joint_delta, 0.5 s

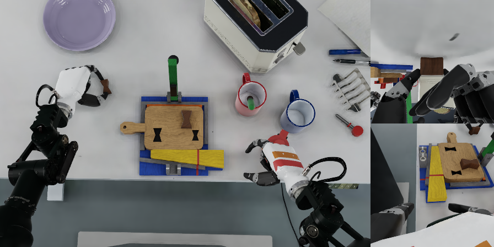R joints 7 -44 51 112 -86 2 -29, 338 -178 114, 8 78 -62, 100 -6 6, 46, tips -51 100 197, -57 164 213, -54 106 159, -75 108 152, -95 111 146. L joints -39 6 -47 -31 108 6 0, 543 187 25, 25 -78 -58, 95 30 0, 33, tips 34 109 189, 38 175 197, 42 129 142, 58 138 132, 77 145 123. Camera 166 -37 1260, 22 1 -97, 3 -100 0

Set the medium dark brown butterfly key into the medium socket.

R395382555432551480695496t500500500i500500500 L500500500500500501500467r500500500
